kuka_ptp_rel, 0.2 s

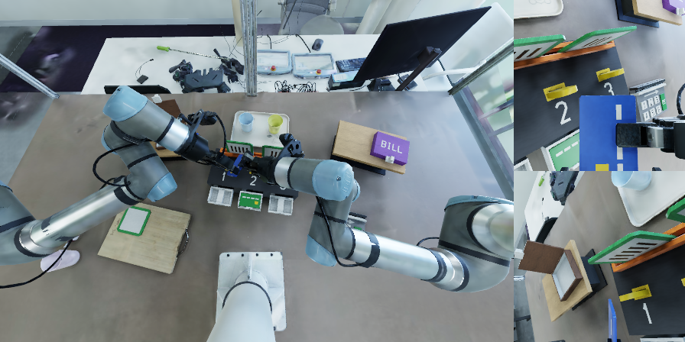R joints 25 -61 113 -52 90 111, 409 13 292, 40 66 -64, -34 -55 -77, 3. L joints -43 -123 -103 -126 -143 -61, 391 51 291, -19 -62 -76, -39 -66 63, 73. Camera 192 -36 802, 35 0 -94, -1 -100 -1

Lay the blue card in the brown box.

R: GRIP(0.0)
L: PTP_REL {A1 -0.01, A2 0.10, A3 -0.09, A4 0.00, A5 -0.01, A6 0.01}
L: GRIP(73.6)
